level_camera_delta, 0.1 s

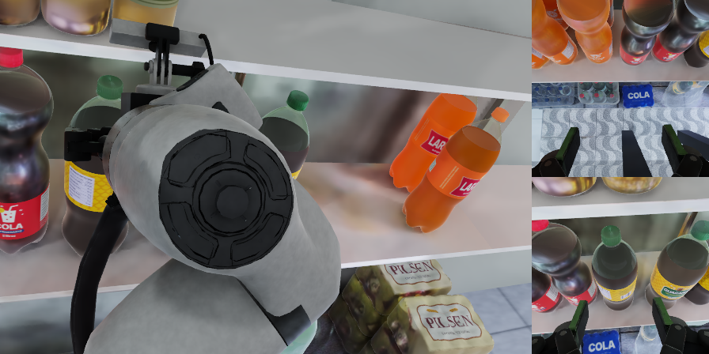R -44 365 432, -23 59 77, 96 -1 29, 68. L -306 318 255, -15 89 44, 94 -1 34, 85. Camera 718, 21 64 74, 95 -31 0

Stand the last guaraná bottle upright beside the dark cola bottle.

R500498502502501500500 L500500500500500500501
